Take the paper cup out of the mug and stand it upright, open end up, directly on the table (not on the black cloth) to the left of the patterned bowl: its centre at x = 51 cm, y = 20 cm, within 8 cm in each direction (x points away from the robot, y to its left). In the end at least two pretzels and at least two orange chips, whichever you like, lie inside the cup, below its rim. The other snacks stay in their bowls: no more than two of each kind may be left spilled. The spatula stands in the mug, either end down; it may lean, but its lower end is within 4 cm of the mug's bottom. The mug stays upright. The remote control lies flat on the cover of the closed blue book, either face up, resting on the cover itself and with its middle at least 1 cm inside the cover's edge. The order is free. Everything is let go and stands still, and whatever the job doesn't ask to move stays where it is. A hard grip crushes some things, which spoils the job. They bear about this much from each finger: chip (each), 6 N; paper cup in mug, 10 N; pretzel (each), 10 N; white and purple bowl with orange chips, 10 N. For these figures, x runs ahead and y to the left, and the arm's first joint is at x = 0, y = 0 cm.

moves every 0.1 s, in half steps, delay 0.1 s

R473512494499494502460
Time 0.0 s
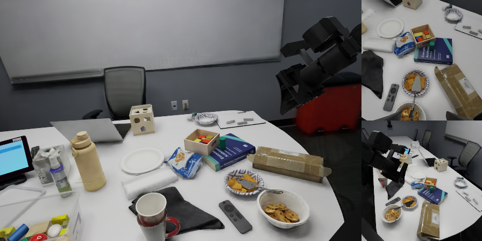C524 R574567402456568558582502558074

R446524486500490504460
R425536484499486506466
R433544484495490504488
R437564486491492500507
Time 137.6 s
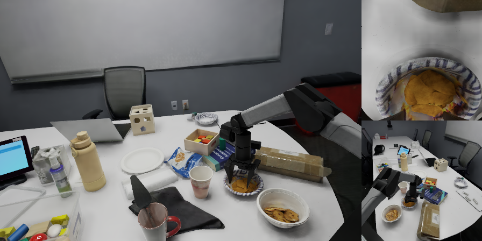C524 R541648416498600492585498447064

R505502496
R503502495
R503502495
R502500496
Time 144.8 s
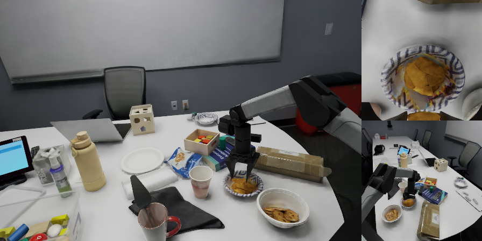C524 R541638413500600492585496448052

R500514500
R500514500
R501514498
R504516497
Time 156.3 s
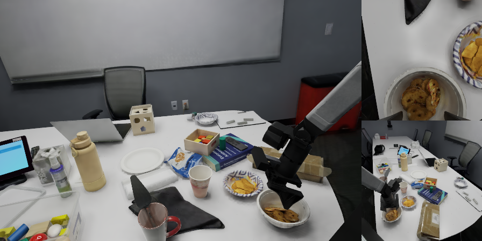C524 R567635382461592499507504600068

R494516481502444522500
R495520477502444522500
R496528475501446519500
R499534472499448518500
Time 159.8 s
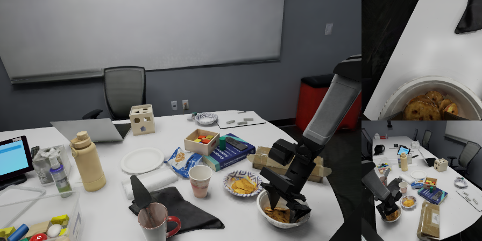C524 R565648377450583476456499590068

R501508498
R502508496
R502506496
R503506495
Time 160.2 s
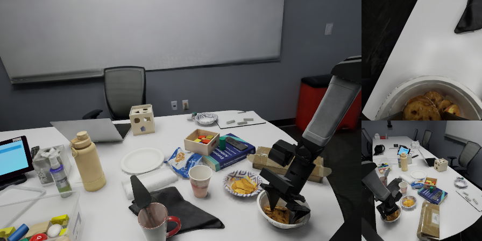C524 R565649377450583477456499590068

R503506495
R503504495
R503504495
R504504493
R504504493
R505504496
R506504494
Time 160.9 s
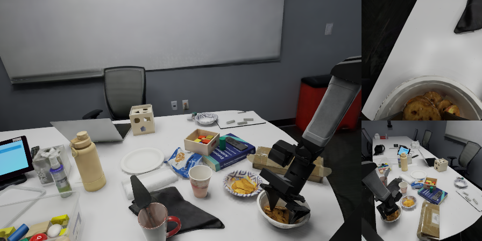C524 R565649377450583477456498590068

R500500500500500500500
hold
hold
hold
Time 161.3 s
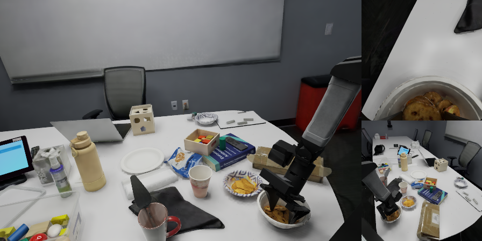C524 R565649377450583477456498590068

hold
R500500500500500500495
R500500500500500500495
hold
hold
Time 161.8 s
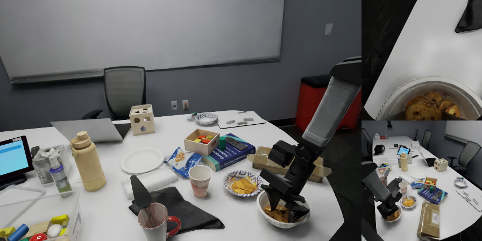C524 R565649377450583476456499590061

hold
hold
hold
R497500501
R496504500
R495506502
R500500500
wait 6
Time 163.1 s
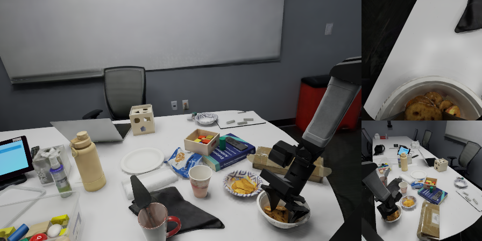C524 R565649377449583477456498590062

hold
R500500500500500500505
hold
R500500500498500499496
R501500498498500499495
hold
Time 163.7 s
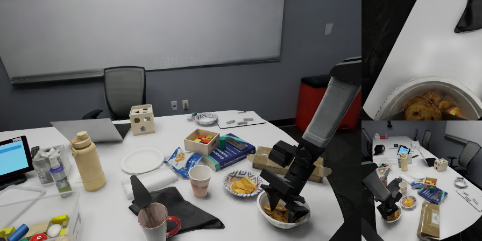C524 R565649377449583477456498590062

hold
hold
hold
hold
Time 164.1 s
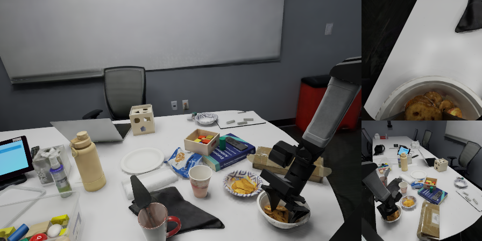C524 R565649377450583477456499590061

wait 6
R496498503
R496498503
R496498503
R498498504
R498500504
R498500504
R496498503
R496500503
R496500503
R497500505
hold
hold
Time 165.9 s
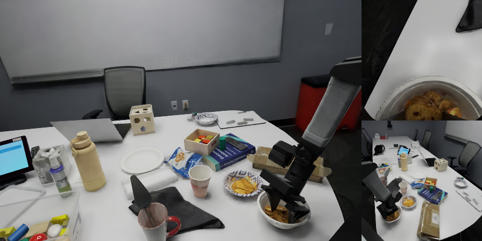C524 R565649377450583476456499590061

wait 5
R498492499
R497486501
R496472500
R494458499
R488436500
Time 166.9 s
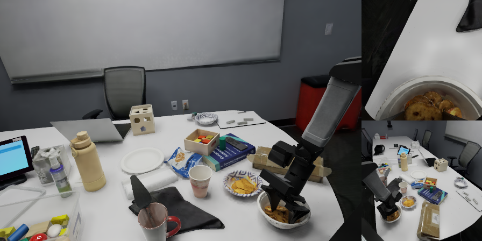C524 R566649376451583475456501590061

R482418504
R477410505
R479410505
R490438497
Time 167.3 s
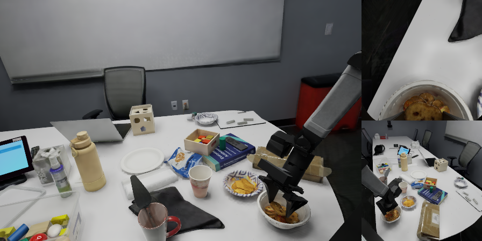C524 R562638379449583477455497589061

R500462491
R508482486496502495500
R507486488
R502486492
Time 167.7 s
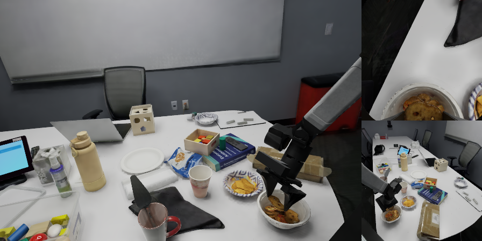C524 R562635378450583476455499589061

R500484496
R498484499
R499488502
R499494502
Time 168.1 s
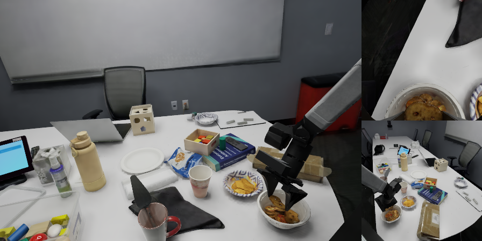C524 R562633378450583476456499590061

hold
hold
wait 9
R479494518502504501500
R454486534502510501500
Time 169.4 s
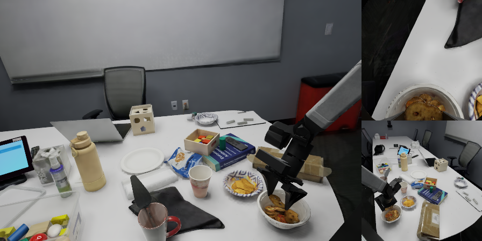C524 R561633378450583476456499590061

R433480548502514501500
R424484552499518502500
R432494545493520496500
R442502539489520494500
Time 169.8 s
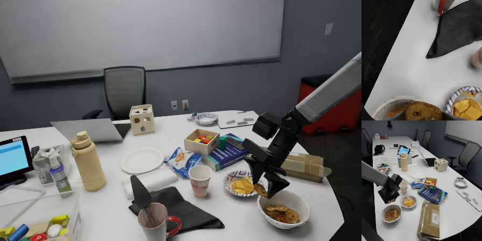C524 R550627386445581482461494592061

R442502539490520492500
R442502539490522492500
R443502537490520492500
R443504537489522494500
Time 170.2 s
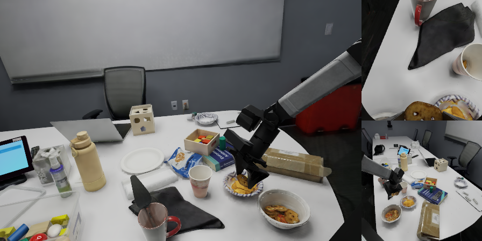C524 R538623394443581487469494595061

R445508538490522492500
R446510536490522492500
R443516537490522492500
R442518539489522492500
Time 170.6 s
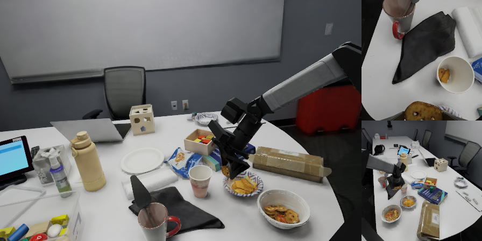C524 R525618403440580493480493598061

R444524540489522492500
R444528540489522492500
R448534536489522492500
R453540531489522492500
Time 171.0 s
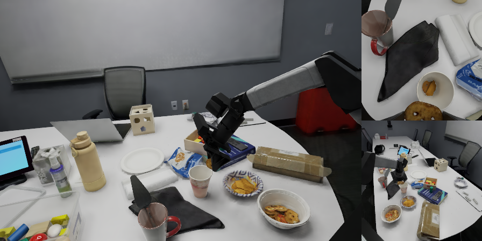C524 R514616410439579498488494599061

R469542519489518492500
R482552513490514490500
R486560508490512490500
R487564511491510491500
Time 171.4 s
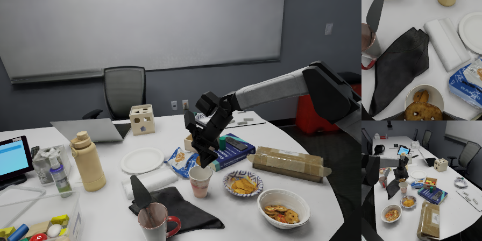C524 R507616415438578502496495600061

R489564508491508491500
R496556503491506491500
R501552498492504493500
R505552496494502494500
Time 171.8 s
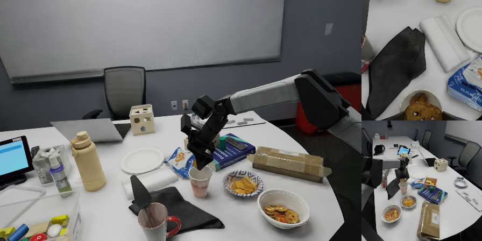C524 R504620417439579503500496600061

R505556496494502494500
R505562496494502494500
R505568496494502494500
R505570496494500494500
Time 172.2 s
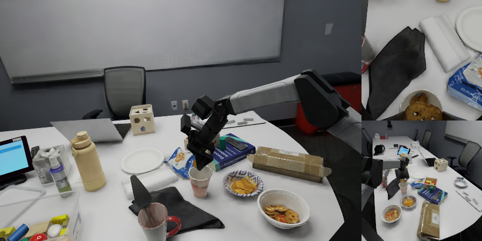C524 R504620417439579503500497600061

R506568497494500494500
R507566495495500493500
R506560497494500494500
R506558497496500495500
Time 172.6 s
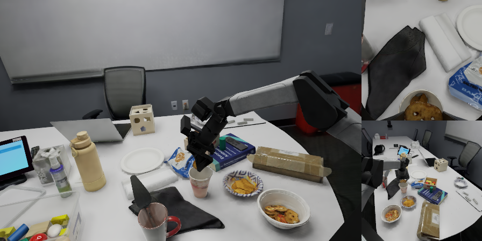C524 R504621417439579503501497600061

R506558497496500495500
R507552495496500495500
R506536497
R503514499
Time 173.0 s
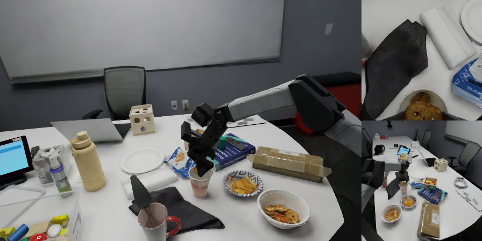C524 R505628417441581501500499600061

R495494504
R494486506
R496488503
R497488501
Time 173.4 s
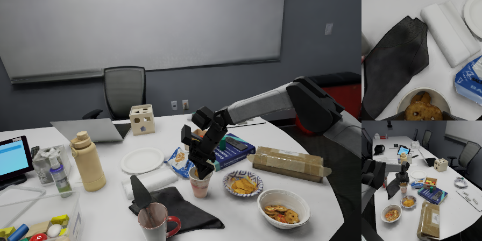C524 R505630416442581501500499600061

R499490502
R499490502
R500490500
R500490500
R499490502
R500490500
R500490500
R500490500
R500490500
R500490500
R500492500
R500492500
R500492500
R500492500
R500492500
R498492499
R498496499
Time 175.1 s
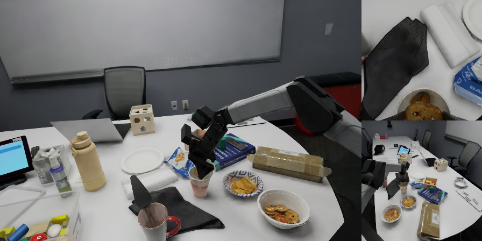C524 R505629417441581501500499600061

hold
hold
hold
R501502498498500499505
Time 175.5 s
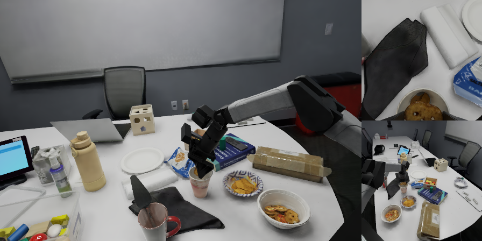C524 R505629417441581502500498600061

R501502498498500499505
hold
hold
hold
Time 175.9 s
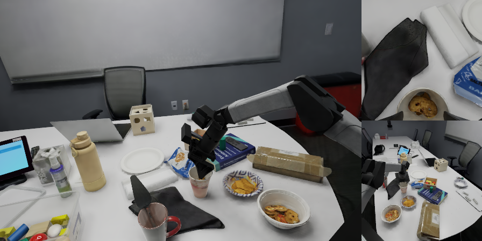C524 R505629417441581501500499600066

hold
hold
hold
hold
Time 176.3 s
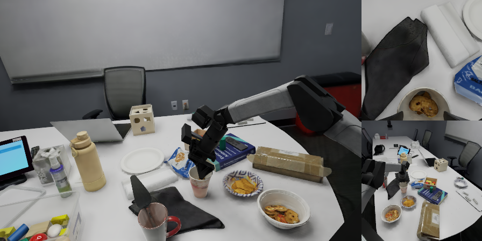C524 R505629416442581501500499600066

R496500503
R496498503
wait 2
R501506498
R501508498
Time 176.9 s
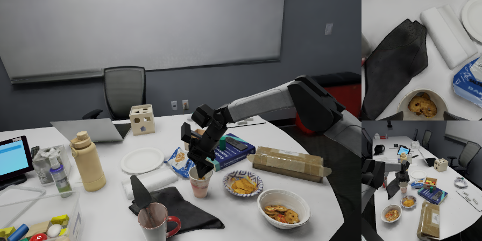C524 R505628417441581501500499600066

R501508498
R501508498
R501506498
R503506499
R503506499
R503506499
R501506498
R501506498
R501506498
R503506499
R502506501
R503506499
R501506498
R501506498
R501506498
R501506498
R503488499
R503470499
R527440480
R549410465
R557402458
R541394470508500507500
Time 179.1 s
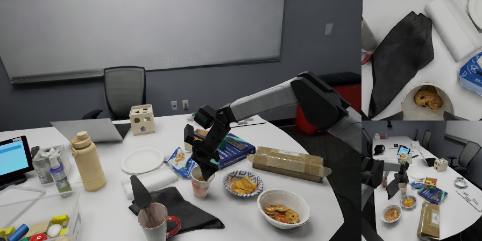C524 R511627412445583498500503600066

R521404486510500510500
R516430491509500509500
R516452491508500507500
R514460492506498506500
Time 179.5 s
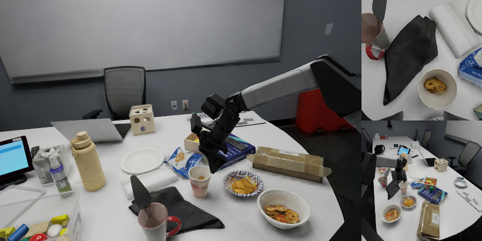C524 R516618407444583498500502600066

R509456496507500508500
R505446498510500510500
R505440498510498510500
R504438502511498513500
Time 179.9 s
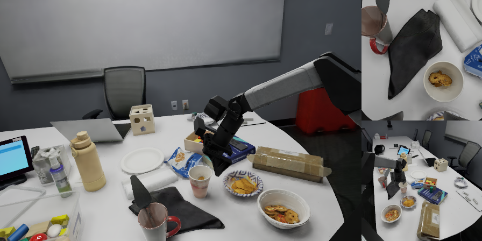C524 R519618405446584497501504600066

R499444506511498513500
R499452506510498510500
R495458509510500510500
R495460509509500509500
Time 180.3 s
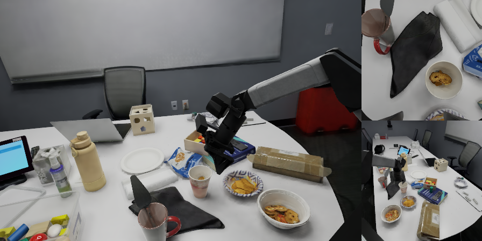C524 R520616404445583497500503600066

R495460509509500509500
R495458509509500509500
R495462509509500509500
R495472509508500507500
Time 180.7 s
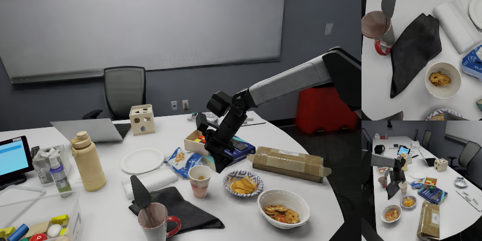C524 R520613405443582499500502600066

R498488508
R503504504
R506512501
R504512500
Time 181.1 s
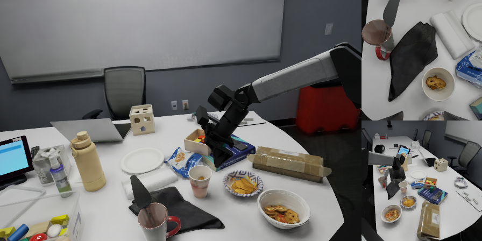C524 R519609406441580501500499600066

R504512500
R504510500
R503510499
R503510499
R503510499
R503510499
R503508499
R503510499
R503508499
R503508499
R503508499
R503508499
R503508499
R503508499
R503508499
R501506498
R501506498
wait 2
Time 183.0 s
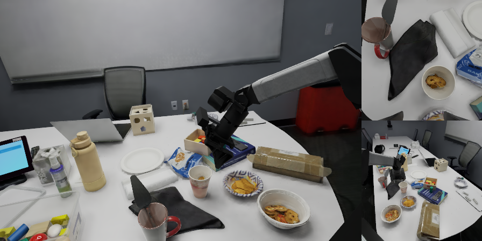C524 R519611406441581501500499600066

hold
hold
hold
hold
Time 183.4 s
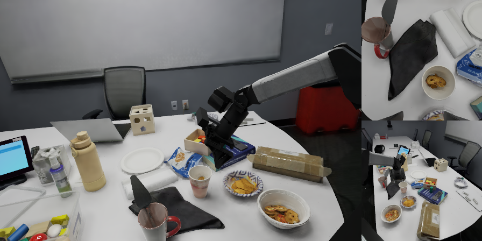C524 R519611406441581501500499600066

hold
